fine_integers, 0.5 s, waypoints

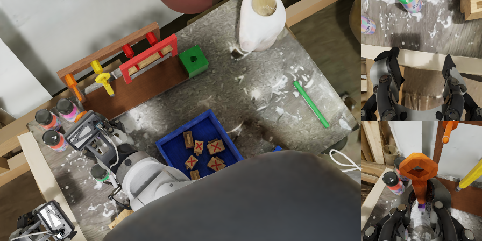R 426 111 135, 85 37 -38, 40 -92 -1, 15. L 270 239 72, 32 -55 -77, -94 -25 -22, 62. Camera 181 7 1022, 19 -8 -98, -38 -92 0
42595,11090,13537,-23824,-4899,-15971,1458,26954,23862,7153,21252,-17582,9325,6249

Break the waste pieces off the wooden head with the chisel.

43647,9972,14494,-23932,-4376,-16226,0,26950,23861,7158,21255,-17587,9350,6220
